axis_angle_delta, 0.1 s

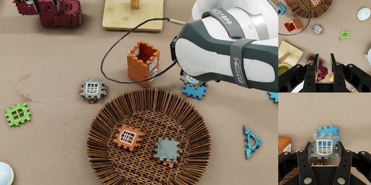R 515 -106 59, 1 6 -100, -46 -89 -6, 54. L 507 194 306, 1 0 -100, -54 84 0, 29. Camera -7 2 867, 50 2 -86, 4 -100 0

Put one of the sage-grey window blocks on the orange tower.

right position: -6.0 3.0 5.5; rotation: 0.82 0.22 -0.53 23.4; gripper: 1.4
left position: 0.0 0.0 0.0; gripper: 3.4
